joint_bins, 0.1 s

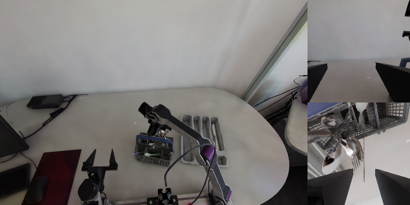R joints 45 124 126 -79 20 -103, 377 -19 210, 39 -12 -91, 54 83 12, 38. L joints 4 0 2 -1 8 0, 236 284 224, 100 -6 3, -6 -100 -2, 87. Camera -56 38 906, 66 -4 -75, -8 -100 -2

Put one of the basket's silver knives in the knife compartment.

127 128 126 130 128 127 110 128 128 128 128 128 128 255
